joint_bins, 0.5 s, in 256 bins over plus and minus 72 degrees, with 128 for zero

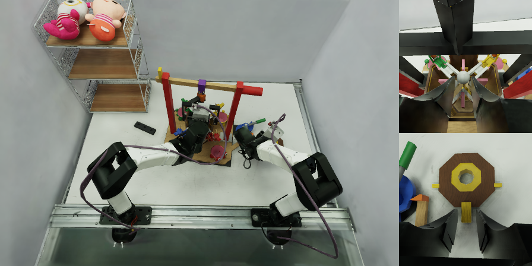R joints 28 88 44 -32 53 72, 292 -281 61, 52 -64 -56, -78 -63 0, 31. L joints -53 97 55 26 -44 -10, 370 13 179, 97 -13 -19, -13 -99 -1, 29. Camera -160 31 953, 51 -2 -86, 1 -100 3

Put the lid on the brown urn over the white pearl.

128 128 128 128 128 128 94 122 120 125 119 122 124 86
